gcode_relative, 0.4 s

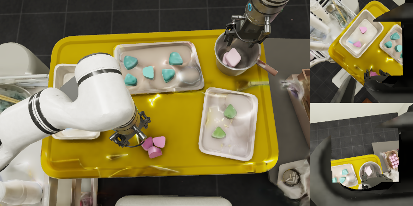R 478 -160 104, 10 1 -99, -8 -100 -2, 44. L 273 90 51, 0 0 -100, 68 -73 0, 51. Camera 164 4 700, 27 6 -96, 0 -100 -6

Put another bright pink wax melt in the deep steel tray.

T1 G91 G1 X0.0 Y0.0 Z0.0 A0.0 B0.0 C0.0 S44.1
T2 G91 G1 X-5.2 Y-8.6 Z-1.6 A0.4 B-0.3 C-0.6 S50.7
